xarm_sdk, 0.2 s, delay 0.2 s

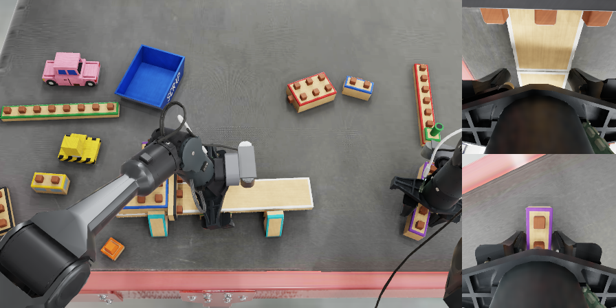R 275 -414 35, -8 4 -100, 42 91 0, 31. L 316 -32 37, -2 -37 -93, 100 2 -3, 79. Camera -6 -4 840, 46 -5 -88, -4 -100 3
right.set_servo_cartesian([274.6, -413.8, 34.7, 179.9, -5.0, 155.4])
right.set_gripper_position(309)
left.set_servo_cartesian([315.6, -31.7, 36.5, -178.3, 21.7, 91.8])
left.set_gripper_position(787)

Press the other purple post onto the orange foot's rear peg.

right.set_servo_cartesian([320.1, -416.6, 110.4, 180.9, 9.6, 159.0])
right.set_gripper_position(4)
left.set_servo_cartesian([367.0, -5.1, 138.0, -189.2, 27.9, 93.5])
left.set_gripper_position(765)
